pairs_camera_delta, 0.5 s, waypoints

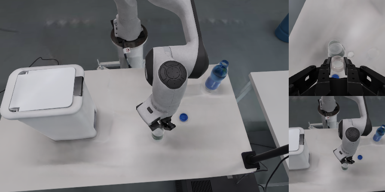R 60 100 734, -2 47 88, -58 -73 37, 25. Camera 881, 1 -47 -88

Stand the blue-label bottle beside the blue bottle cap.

position x=+3 y=+4 z=+1 rotation rx=+0.3 ry=+0.5 rz=-0.4 grip=+35
